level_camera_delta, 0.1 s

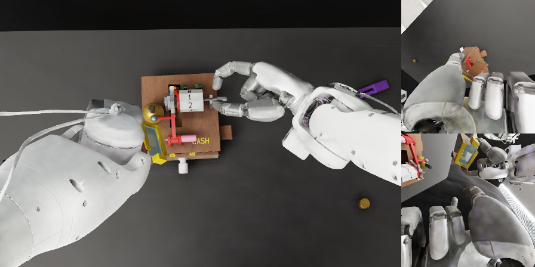R 29 753 245, -90 41 -13, -3 -35 -94, 28, tips -49 -74 195, -45 -108 194, -23 -75 100, -5 -78 94, 15 -85 83. L -124 792 163, -10 97 -24, -27 20 94, 60, tips -49 64 199, -48 136 199, -17 77 102, 2 78 96, 21 80 84. Camera 1026, 0 97 23, 100 0 0

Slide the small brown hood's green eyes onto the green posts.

R508516494503495500503t500499500i500500500 L500500500500500500456t500500500i500500500m500500500l500500500
